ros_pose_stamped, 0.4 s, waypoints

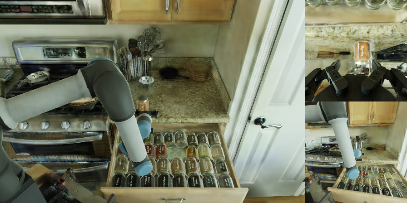R 736 -100 88, 81 45 -36, -49 87 -1, 85. Camera -99 -640 917, 68 40 -61, 51 -86 0
pose: {position: {x: 0.7360, y: -0.1004, z: 0.0879}, orientation: {x: -0.209, y: 0.799, z: 0.140, w: 0.546}}
gripper: {position: 0.0847}

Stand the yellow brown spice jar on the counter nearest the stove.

pose: {position: {x: 0.7312, y: -0.2795, z: 0.1025}, orientation: {x: -0.245, y: 0.930, z: 0.050, w: 0.269}}
gripper: {position: 0.0746}
